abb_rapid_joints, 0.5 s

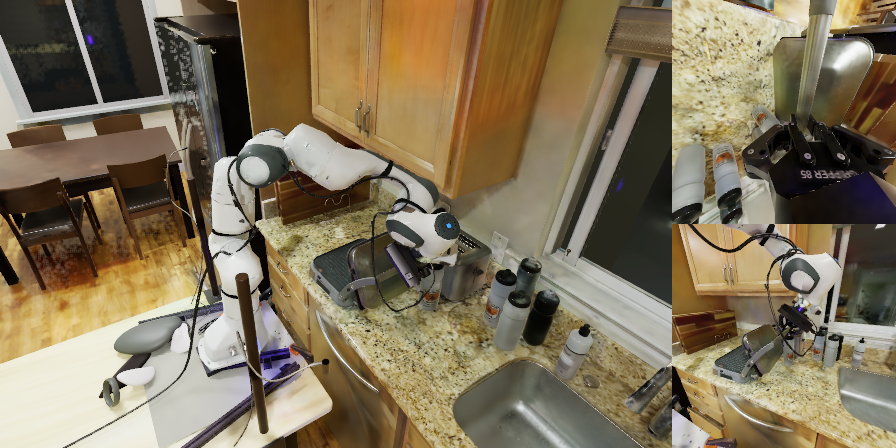R joints -2 7 -35 -120 42 108 -57, 493 -191 282, 20 55 -81, -7 83 55, 21. Camera -223 -925 1085, 44 72 -54, 85 -52 0
MoveAbsJ [-1.7,6.9,-35.4,-119.7,41.6,108.0,-57.4], vmax, fine, tool0;
g_MoveTo 21.3;

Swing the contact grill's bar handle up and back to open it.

MoveAbsJ [-2.5,7.2,-35.0,-119.4,41.4,108.8,-57.2], vmax, fine, tool0;
g_MoveTo 54.7;
